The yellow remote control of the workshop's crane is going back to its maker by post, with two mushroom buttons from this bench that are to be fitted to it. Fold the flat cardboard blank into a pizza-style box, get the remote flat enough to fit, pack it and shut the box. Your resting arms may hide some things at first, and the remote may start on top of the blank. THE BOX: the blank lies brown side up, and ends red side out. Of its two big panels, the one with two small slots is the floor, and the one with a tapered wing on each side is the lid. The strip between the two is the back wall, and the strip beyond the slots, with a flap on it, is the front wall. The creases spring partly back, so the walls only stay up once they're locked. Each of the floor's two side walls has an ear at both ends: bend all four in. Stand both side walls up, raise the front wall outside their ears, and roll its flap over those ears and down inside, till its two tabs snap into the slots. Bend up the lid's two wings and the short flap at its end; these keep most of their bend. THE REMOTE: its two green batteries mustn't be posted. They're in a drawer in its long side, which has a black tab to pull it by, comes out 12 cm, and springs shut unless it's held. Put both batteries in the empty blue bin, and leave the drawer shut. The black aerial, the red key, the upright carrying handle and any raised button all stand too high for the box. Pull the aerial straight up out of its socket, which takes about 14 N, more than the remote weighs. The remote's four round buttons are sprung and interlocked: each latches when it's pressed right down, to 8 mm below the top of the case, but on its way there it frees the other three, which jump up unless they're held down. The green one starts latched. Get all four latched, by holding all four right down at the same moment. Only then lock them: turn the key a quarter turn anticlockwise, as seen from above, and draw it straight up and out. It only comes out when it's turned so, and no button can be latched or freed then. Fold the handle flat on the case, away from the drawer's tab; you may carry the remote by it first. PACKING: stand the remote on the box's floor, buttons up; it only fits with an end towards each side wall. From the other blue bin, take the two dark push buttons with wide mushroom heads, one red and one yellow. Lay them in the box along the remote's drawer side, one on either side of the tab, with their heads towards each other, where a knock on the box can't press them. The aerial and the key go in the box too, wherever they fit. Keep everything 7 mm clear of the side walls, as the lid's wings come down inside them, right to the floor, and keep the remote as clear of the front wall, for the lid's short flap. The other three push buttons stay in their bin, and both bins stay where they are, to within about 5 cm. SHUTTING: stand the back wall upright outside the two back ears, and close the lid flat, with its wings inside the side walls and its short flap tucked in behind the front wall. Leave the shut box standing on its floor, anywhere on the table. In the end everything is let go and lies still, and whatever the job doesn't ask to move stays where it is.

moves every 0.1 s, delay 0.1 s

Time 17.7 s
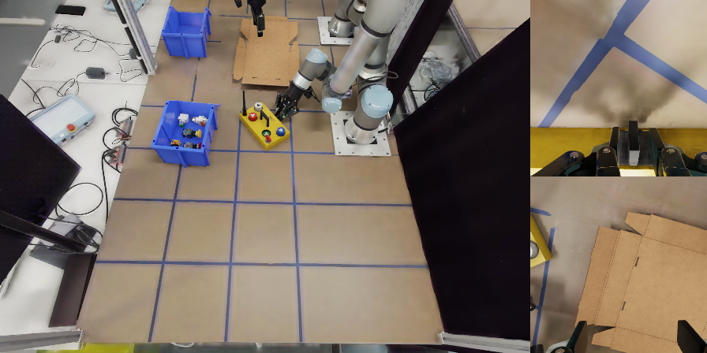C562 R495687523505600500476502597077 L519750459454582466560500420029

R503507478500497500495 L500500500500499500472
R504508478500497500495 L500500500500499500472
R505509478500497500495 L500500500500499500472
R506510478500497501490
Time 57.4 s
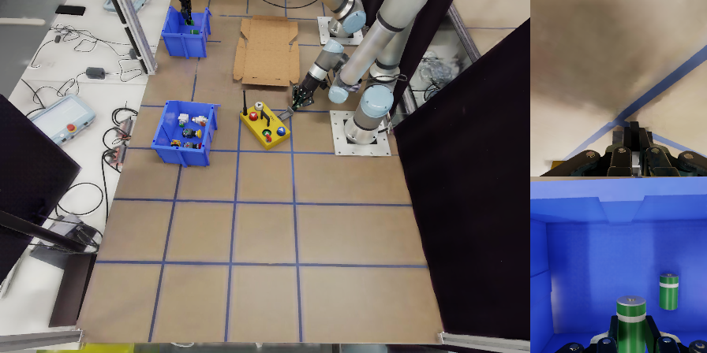C562 R405726593500600500503500600025 L537750473455582465560500420009

R500525499 L489501492
R500526500 L489501492
R500521500 L491501494
R500521500 L491500494
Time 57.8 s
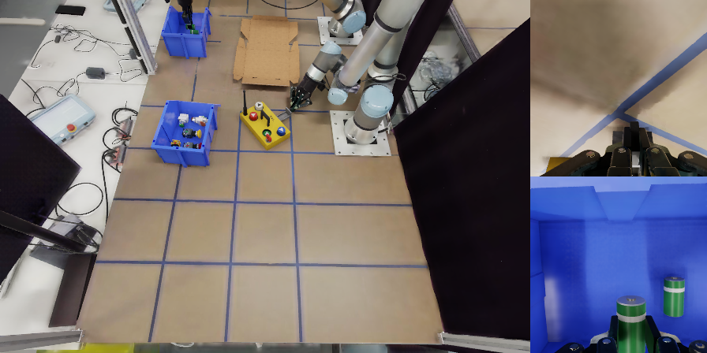C562 R405731593500600500503500600025 L535750471455582465560500420009

R501521500 L490500494
R501523500 L490500493
R501524500 L489500493
R500525500 L489500492
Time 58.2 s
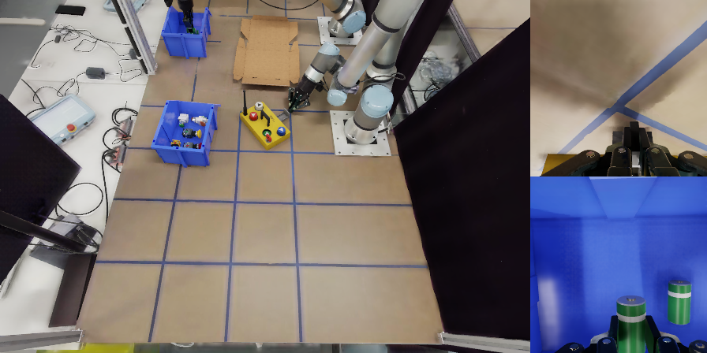C562 R405736593500600500503500600025 L533750469455582465560500420009

R500525500 L489500492
R500525500 L489500492
R500521500 L491500494
R500517500 L488500492
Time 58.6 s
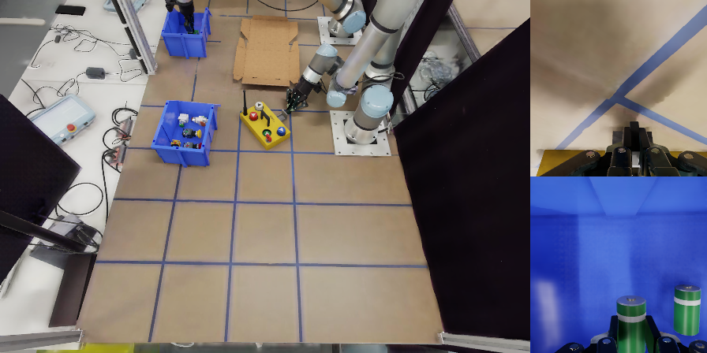C562 R405742593500600500503500600025 L530750467455582465560500420009

R501513500 L486500490
R501511500 L483500488
R501509500 L482500487
R500509500 L481500487
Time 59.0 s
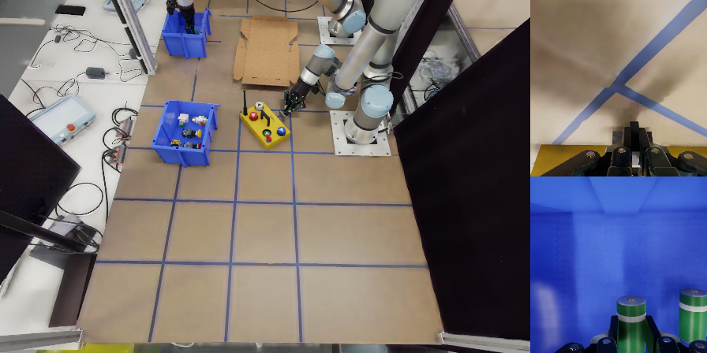C562 R405745593500600500503500600025 L528750465455582465560500420009

R500508500 L480500486
R500508500 L480500486
R500508500 L480500486
R500507500 L485500489
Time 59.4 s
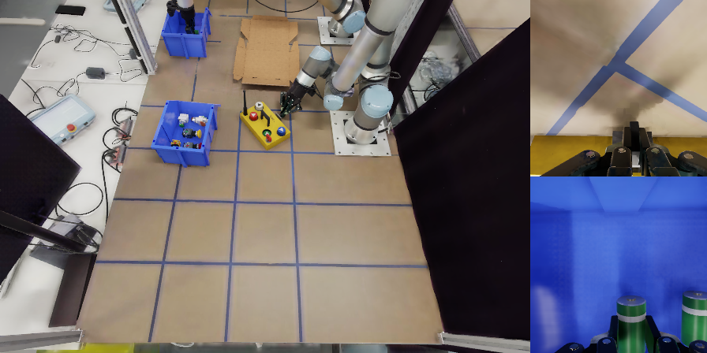C562 R405747593500600500503500600025 L523750462455582465560500420009

R500505500 L489500493
R501503500 L494500496
L496500498
R501501500500500500514 L498500499500501500524
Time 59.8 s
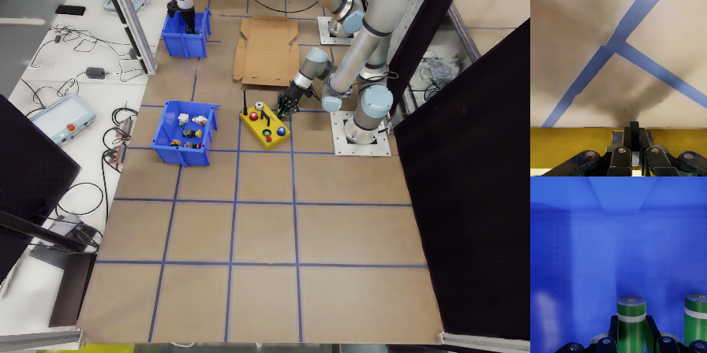C562 R405748593500600500503500600025 L520750460455582465560500420009

R500500500500500500511 L498500499500501500524
R500500500500500500511 L499500500500500500524
R500500500500500499511 L499500500500500500524
R500500500500500499511 L500501500500500500515
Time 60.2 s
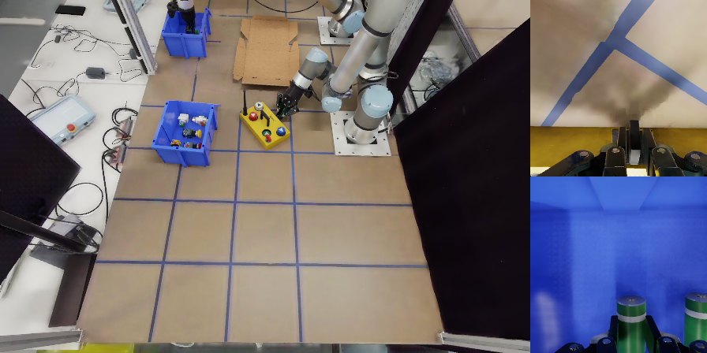C562 R405749593500600500503500600032 L520750460454582466560500420024

hold
hold
hold
hold
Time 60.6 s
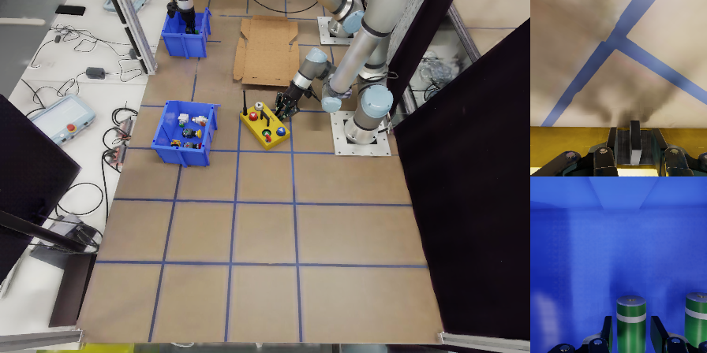C562 R406749593501600500503500600036 L520750460454582466560500420032

hold
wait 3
R500476500 L504482503
R500453500 L508464506
R500430500500500501488 L512448509
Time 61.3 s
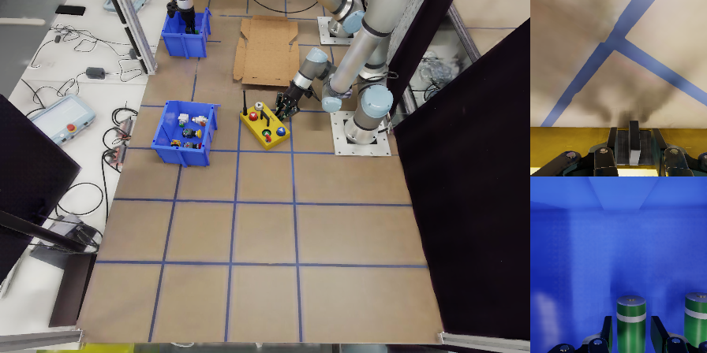C562 R406748593501600500503500600036 L520749460455582466560500420032

R500413500500500501488 L514436511
R500429500500500501475 L511448509
R501425500500500501475 L506446505
R501422500500500500483 L501443501
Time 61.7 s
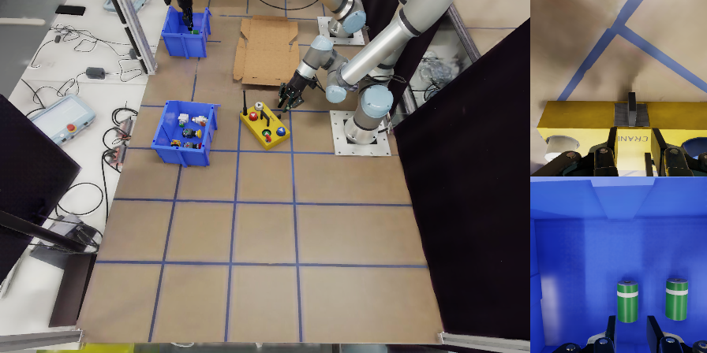C562 R405731593500600500503500600027 L523737462455582466560500420032

R500414499500500500475 L496437498
R500407499500500500483 L494432496
R501426499500500500488 L495446496
R502451499500500500488 L497462497
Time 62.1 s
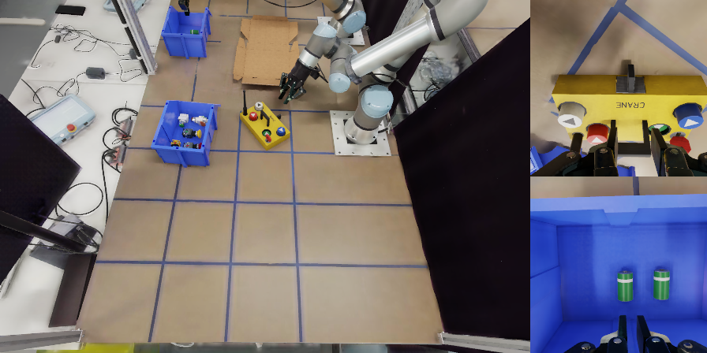C562 R405711593500600500503500600008 L522723462455582466560500420032

R502472499500500500495 L498477498
R501486499 L499488499
R501494500 L499493499
R500497500 L499497500
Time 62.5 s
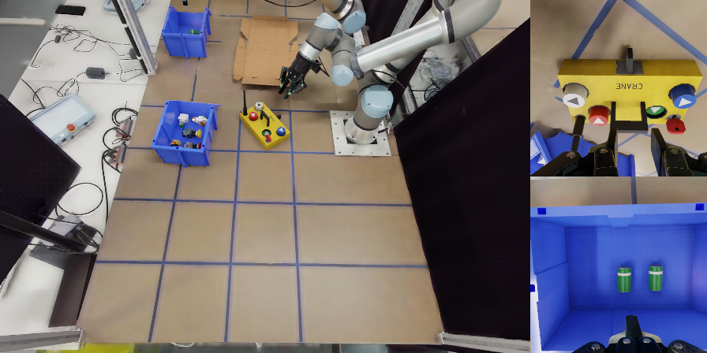C562 R405702593500600500503500600000 L522716461455582466560500420032

R500499500
hold
hold
hold
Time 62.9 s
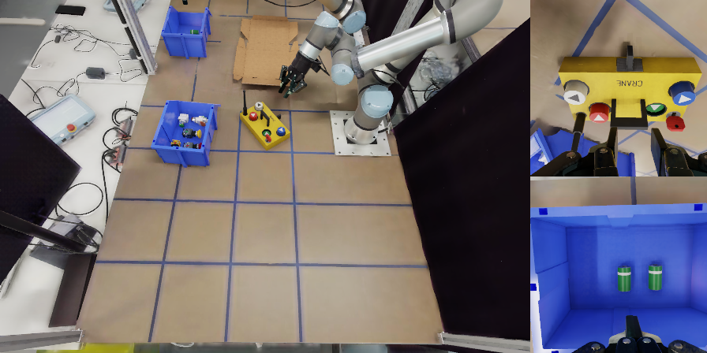C562 R405701593500600500503500600000 L522715461454582466560500420032

hold
hold
hold
hold
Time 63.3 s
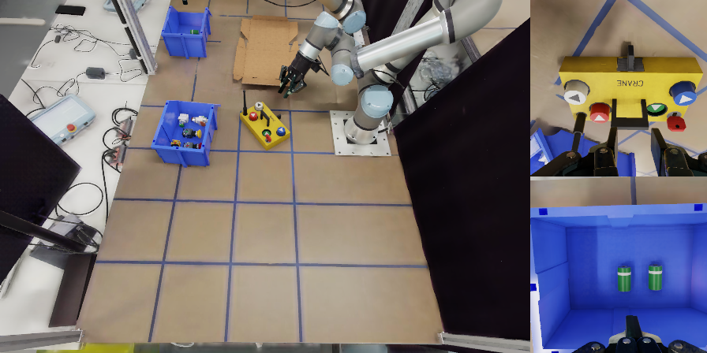C562 R405701593500600500503500600000 L522715461454582466560500420032

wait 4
L499500499501499500500
L497501499503495500500
L494504497507490500500
L489506496511484499500
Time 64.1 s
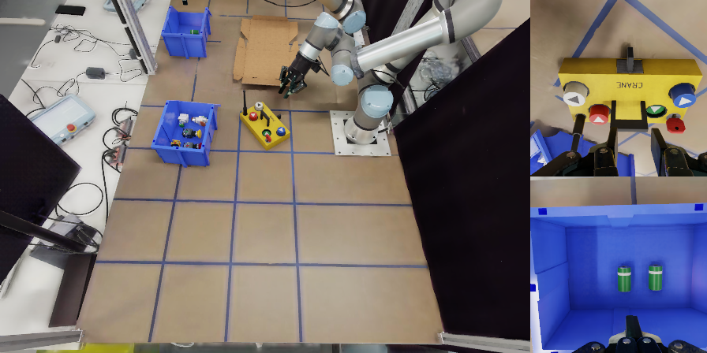C562 R405701593500600500503500600000 L522716461455582466561500421032

L485509494515477499500
L482511493519470498500
L479513491522464498500
L478514489524458497500
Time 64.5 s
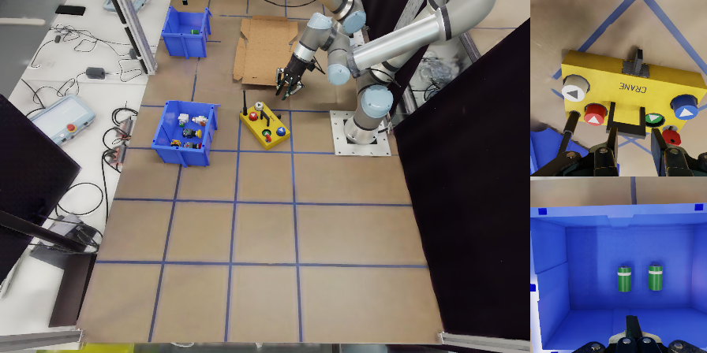C562 R405701593500600500503500600000 L519718460461587468574508433032

L477515487525453496500
L476515485526449495500
L476514484526446495500
L477513483525444494500
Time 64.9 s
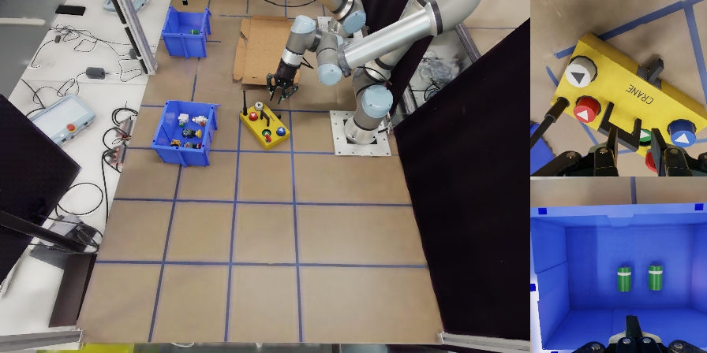C562 R405701593500600500503500600000 L514721457475594475593516468032

L478511482523444494500
L480509482522446493500
L482508483519449493500
L484506484517453492500
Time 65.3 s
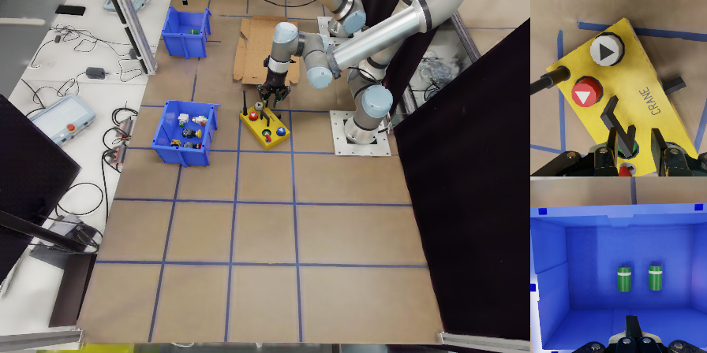C562 R405701593500600500503500600000 L509724453489598486598513516032

L486504486514459493500
L488503488511466494500
L491502491508475495500
L494501494505484497500
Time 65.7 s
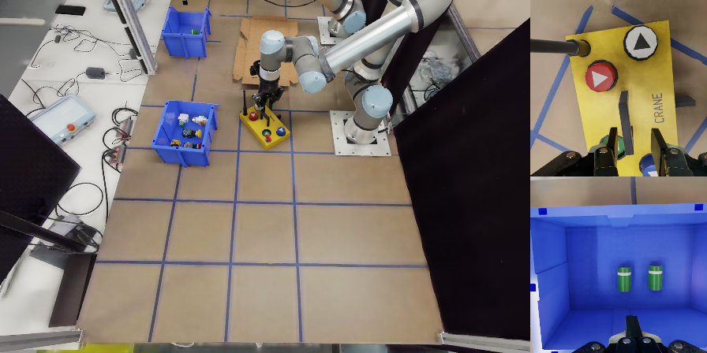C562 R405701593500600500503500600000 L505725450498600496587504550032

L496501496503491498500
L498500498502495499500
L498500499
hold
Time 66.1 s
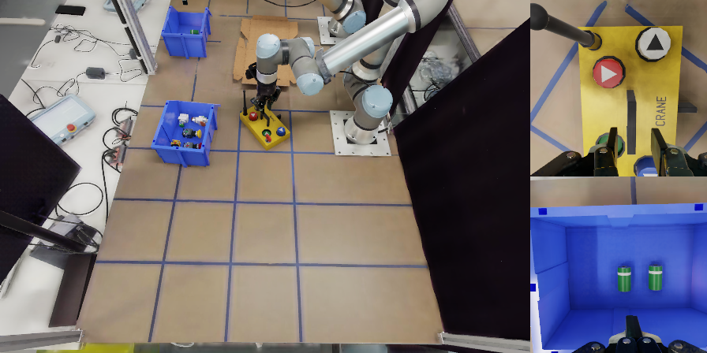C562 R405701593500600500503500600000 L504726449500600500581500559032

hold
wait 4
L500506500
L500512500
L501513500
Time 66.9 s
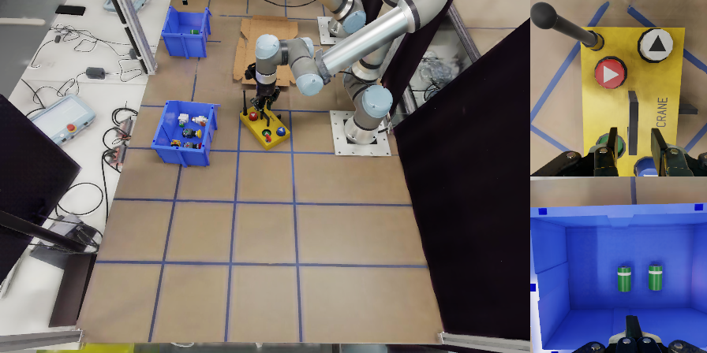C562 R405701593500600500503500600000 L504726448500600500580500560032

L502517500
L502519500
L501517500
L501519500
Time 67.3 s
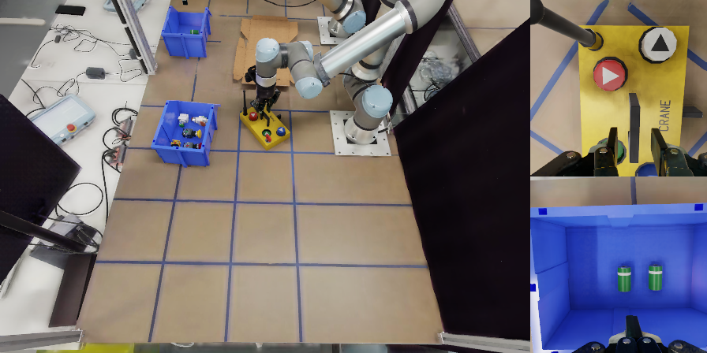C562 R405701593500600500503500600000 L504730448500600500580500559032

L501520500
L501517500
L501513500
L501508500
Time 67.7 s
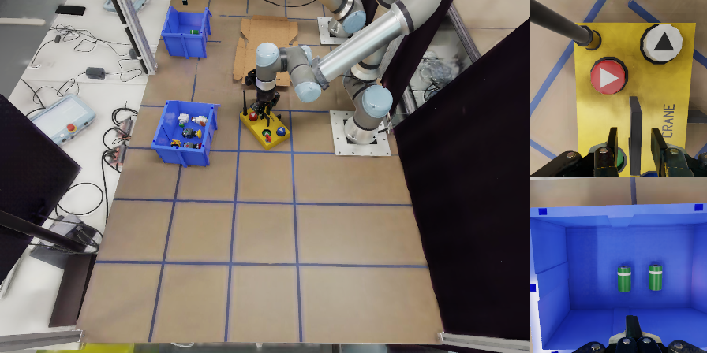C562 R405701593500600500503500600000 L504734448500600500580500559032

L501504500
L501502500
L501501500500501500468
L501501500500501500468
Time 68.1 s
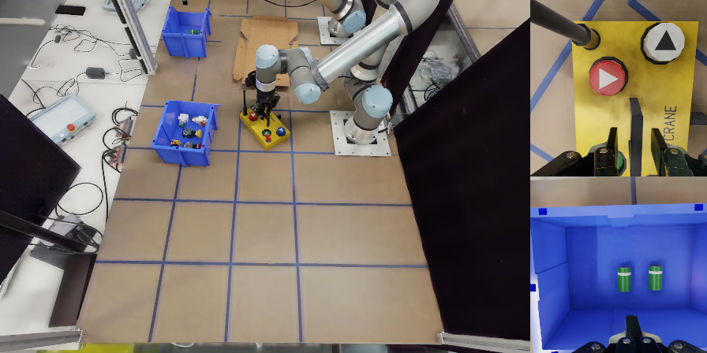C562 R405701593500600500503500600000 L504735448500600500580500559032

L501500500500501500468
hold
L500499500500500500480
L500499500500500500490
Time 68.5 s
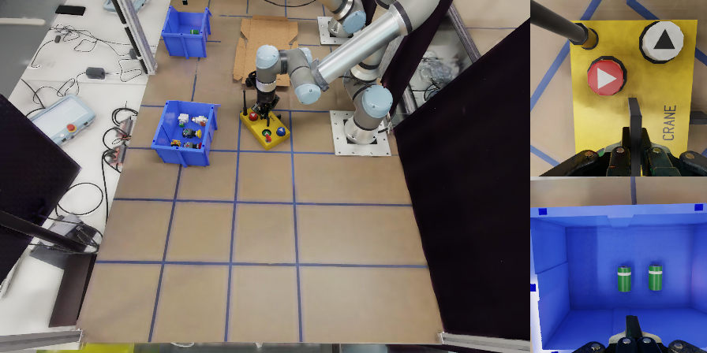C562 R405701593500600500503500600000 L504735448500600500581500559011

L500499500500500500490
L500499500500500500490
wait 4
L499489500
L499478500
L499456500
L499438500
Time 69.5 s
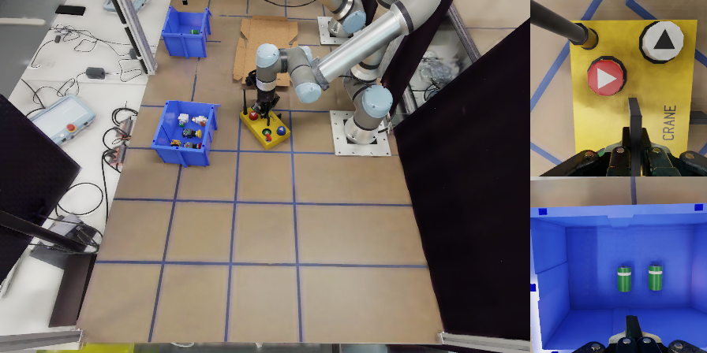C562 R405701593500600500503500600000 L504733448500600500581499559010

L500430500
L500427501
L501428501
L501430501
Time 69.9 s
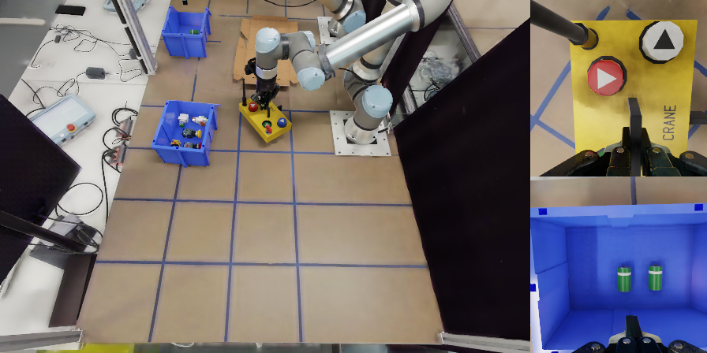C562 R405701593500600500503500600000 L504718448500600500581500559010

L501447501
L501464501
L501480501
L500490501
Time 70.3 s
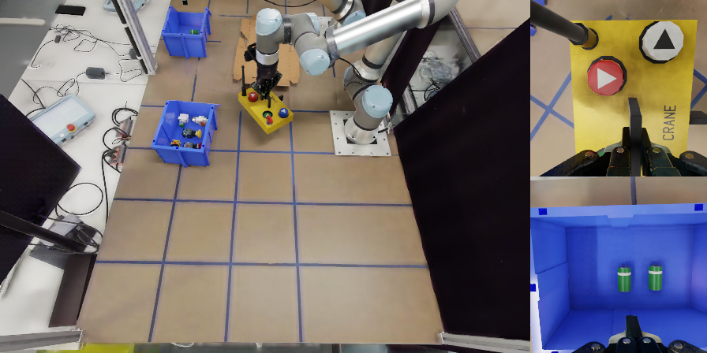C562 R405701593500600500503500600000 L504703448500600500581500559010

L500495501
hold
hold
hold
